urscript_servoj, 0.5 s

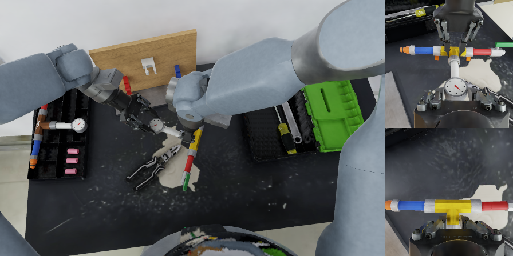R joints -120 -83 69 104 -59 38 -2, 386 -10 91, 2 5 -100, -93 38 0, 24. L joints 131 56 -67 -83 -63 -15 57, 428 88 116, -29 -56 -78, -92 40 5, 44. Camera 111 15 940, 34 -4 -94, -12 -99 0
servoj([-2.0908, -1.4530, 1.2023, 1.8191, -1.0280, 0.6712, -0.0285]) # right
rq_move(196) # right
servoj([2.2858, 0.9718, -1.1672, -1.4461, -1.0970, -0.2566, 0.9891]) # left
rq_move(147) # left

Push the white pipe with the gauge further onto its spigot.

rq_move(255) # right
servoj([2.3877, 0.9336, -1.1896, -1.3677, -1.1202, -0.4028, 1.0055]) # left
rq_move(255) # left
